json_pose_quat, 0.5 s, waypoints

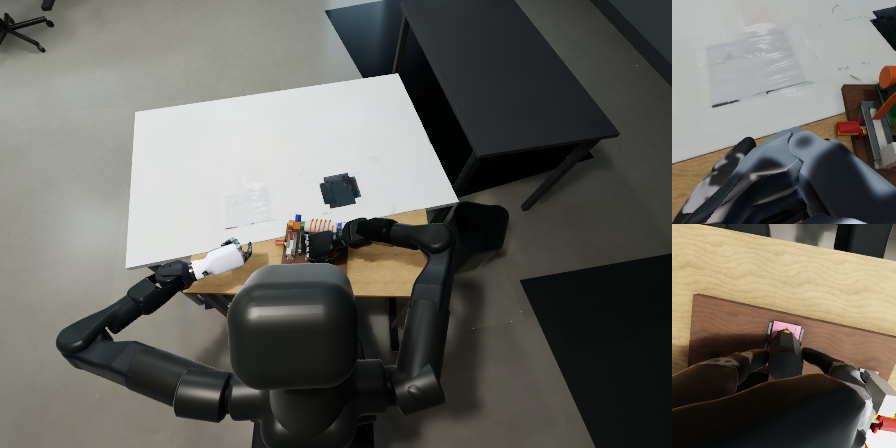R 397 -10 74, -12 0 -99, -12 99 2, 25, tips -22 106 164, -24 152 181, -27 98 112, -46 102 113, -63 103 107. L 430 237 156, 71 -11 -70, -12 -99 3, 46, tips 47 103 159, 50 171 163, 42 111 103, 62 113 95, 77 117 89. Camera -27 -37 1125, 47 -3 -88, -4 -100 2
{"right": {"position": [0.397, -0.010, 0.074], "rotation": [0.059, 0.060, -0.996, -0.005], "gripper": 0.025, "thumb": [-0.022, 0.106, 0.164], "index": [-0.024, 0.152, 0.181], "middle": [-0.027, 0.098, 0.112], "ring": [-0.046, 0.102, 0.113], "little": [-0.063, 0.103, 0.107]}, "left": {"position": [0.430, 0.237, 0.156], "rotation": [0.038, 0.920, -0.051, 0.386], "gripper": 0.046, "thumb": [0.047, 0.103, 0.159], "index": [0.050, 0.171, 0.163], "middle": [0.042, 0.111, 0.103], "ring": [0.062, 0.113, 0.095], "little": [0.077, 0.117, 0.089]}}

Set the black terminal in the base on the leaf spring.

{"right": {"position": [0.397, -0.010, 0.060], "rotation": [0.055, 0.058, -0.997, -0.003], "gripper": 0.000}, "left": {"position": [0.429, 0.236, 0.156], "rotation": [0.036, 0.918, -0.050, 0.391], "gripper": 0.051, "thumb": [0.047, 0.104, 0.159]}}
